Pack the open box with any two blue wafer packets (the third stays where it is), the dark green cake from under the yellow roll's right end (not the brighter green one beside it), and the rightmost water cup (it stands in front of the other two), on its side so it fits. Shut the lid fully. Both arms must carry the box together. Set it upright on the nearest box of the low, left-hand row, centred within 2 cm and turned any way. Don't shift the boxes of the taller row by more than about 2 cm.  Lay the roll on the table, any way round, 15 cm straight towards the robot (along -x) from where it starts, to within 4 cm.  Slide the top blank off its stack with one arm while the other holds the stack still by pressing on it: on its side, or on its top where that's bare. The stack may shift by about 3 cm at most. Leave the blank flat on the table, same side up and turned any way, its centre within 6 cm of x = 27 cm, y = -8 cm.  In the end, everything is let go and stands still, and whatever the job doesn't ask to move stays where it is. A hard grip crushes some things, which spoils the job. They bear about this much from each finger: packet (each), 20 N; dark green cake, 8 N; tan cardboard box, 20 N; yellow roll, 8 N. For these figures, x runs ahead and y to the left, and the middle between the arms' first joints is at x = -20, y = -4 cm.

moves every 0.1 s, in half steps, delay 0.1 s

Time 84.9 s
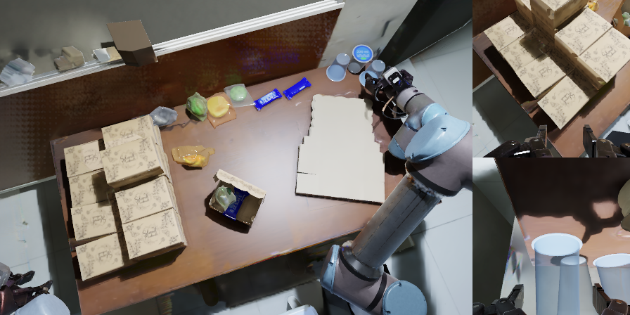C573 R624772414474550583405500470080 L388714241512596527591500458044

R499512506
R499510506
R499510506
R499510504
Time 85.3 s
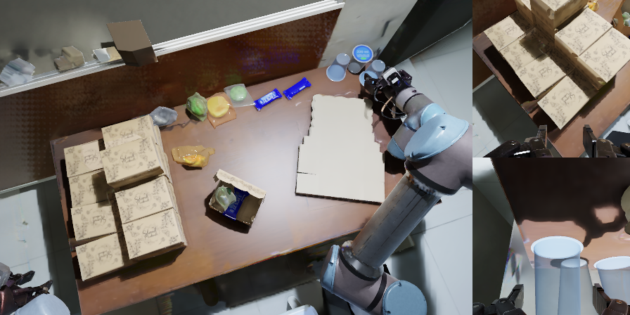C573 R624774415474550583405500470080 L388714241512596527591500458044

R499508504
R499508504
R499508504
R499508504
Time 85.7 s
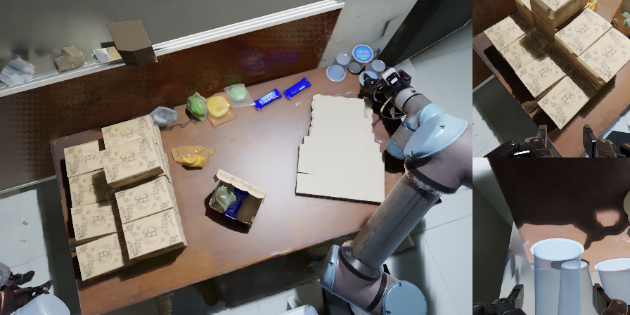C573 R623775415474550583405500470080 L388714241512596527591500458044

R499508504
R499510504
R499510504
R499508504
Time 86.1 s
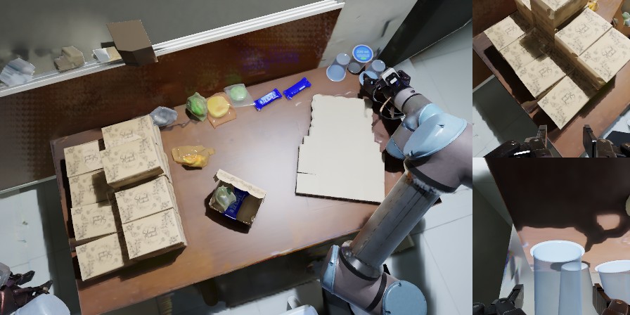C573 R623776416474550583405500470080 L388714241512596527591500458044

R499504504
R500502502
hold
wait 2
R500500500500500500460
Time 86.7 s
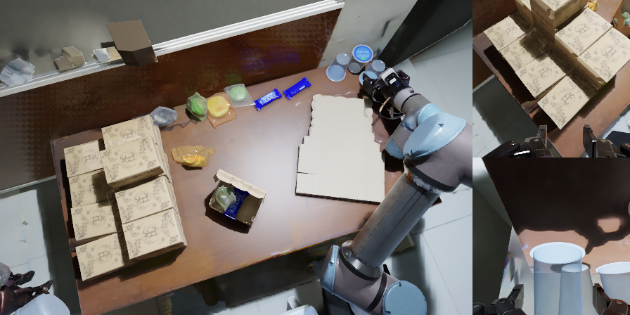C573 R623776416474550583405500470080 L388714241512596527591500458044

R500500500500500500460
R500500500500500500460
hold
R500500500500500500460
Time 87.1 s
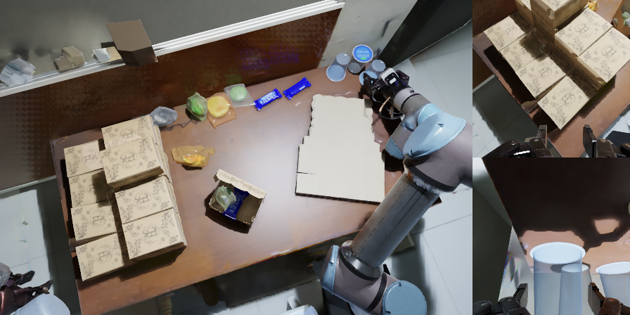C573 R623776416474550583405500470064 L388714241512596527591500458044

R500500500500500500474
R500500500500500500476
R500500500500500500476
R500500500500500500476
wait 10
R504458482
R511416463
R512374447
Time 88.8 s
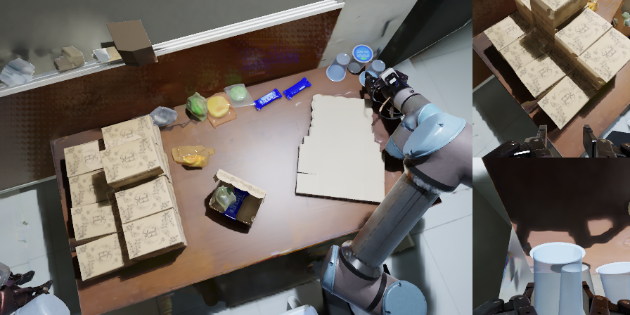C573 R623775416474550582405500470054 L388714241512596527591500458044

R511344435
R506330430
R503366443
R499364442
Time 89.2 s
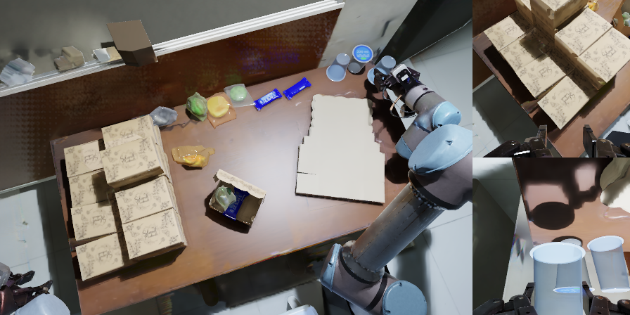C573 R625759409474550583405500470054 L388714241512596527591500458044

R497360442
R497346436
R496332431
R495368443
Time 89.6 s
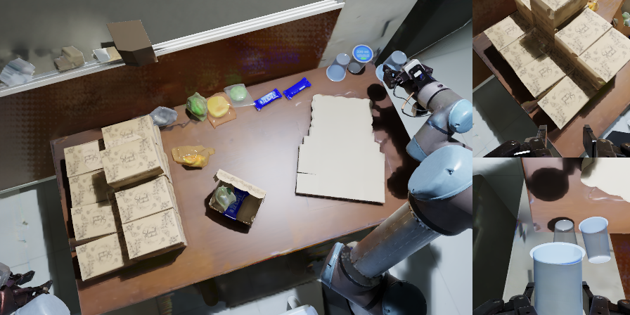C573 R625742402474550583405500470054 L388714241512596527591500458044

R495366441
R496404458
R497432470
R498460481
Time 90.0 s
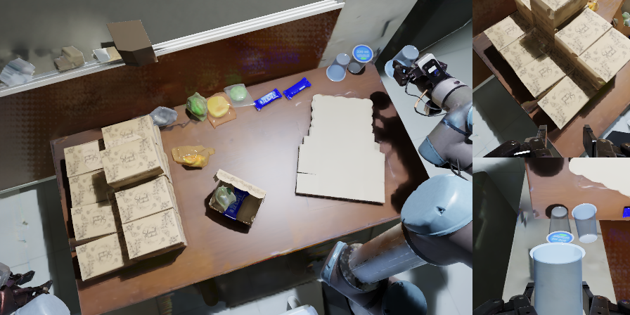C573 R625726396474550583405500470054 L388714241512596527591500458044

R498480489
R497490493
R499496496
hold
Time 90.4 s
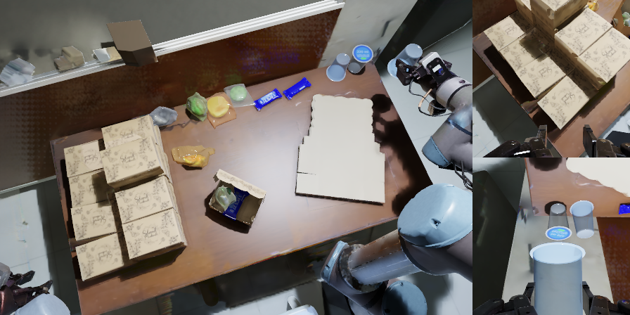C573 R624723394474550583405500470054 L389714241512596527591500458044

hold
hold
hold
hold
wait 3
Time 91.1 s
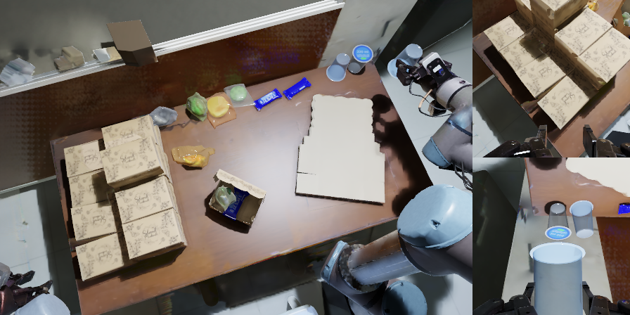C573 R624723394474550583405500470054 L389714241512596527591500458044

hold
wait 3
R491500502
R468504505497494495490
R432510511492486490490
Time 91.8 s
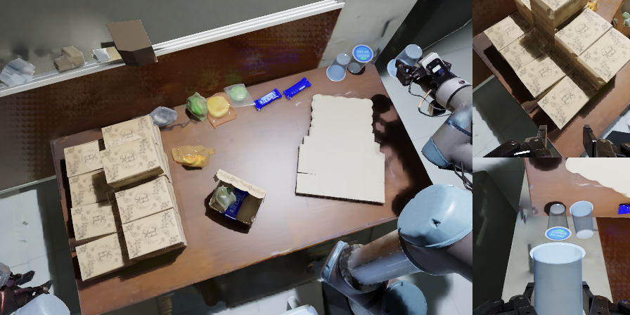C573 R624723394474550582405500470054 L389714241512596527591500458044

R386518512486476482490
R338526509479464475490
R288530500475452465490
R244536481471440456490
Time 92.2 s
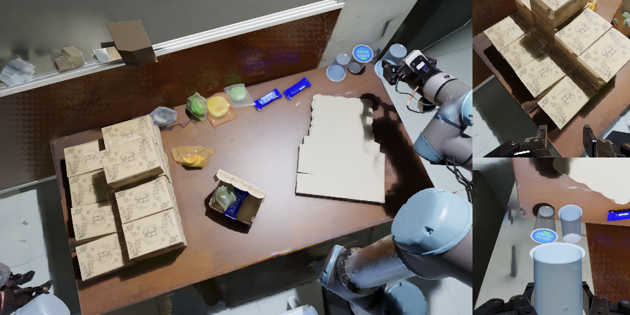C573 R612725395470556577408504461054 L389714241512596527591500458044

R292528478478450464490
R264530455477442458490
R240532425475430449490
R290524432481442459490
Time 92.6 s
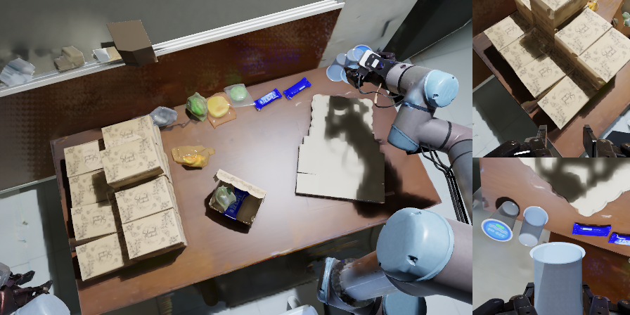C573 R584730393465569563420513441054 L389714241512596527591500458044

R261524399479428450490
R243522359478416444490
R294516380482430453490
R277512339482416444490
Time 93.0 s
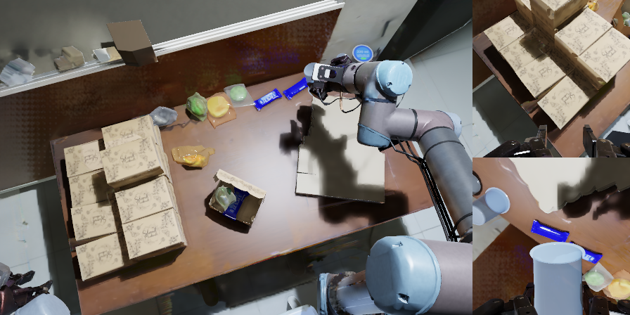C573 R555734382464582545445520419054 L389714241512596527591500458044

R341506374487436458490
R324500331485420449490
R315492290485404441490
R353492322487420450490
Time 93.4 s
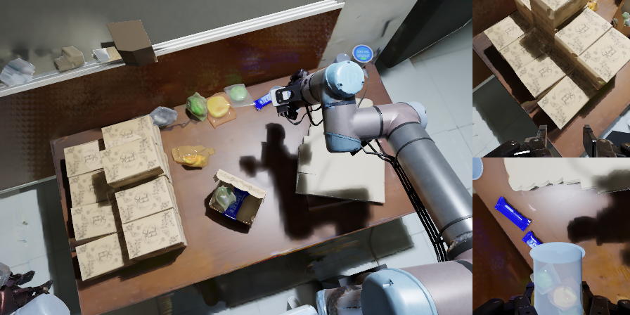C573 R532735364471591528477522405054 L389714241512596527591500458044

R353482287489406444490
R367472263489396440490
R400474306491416451490
R411464286492406447490
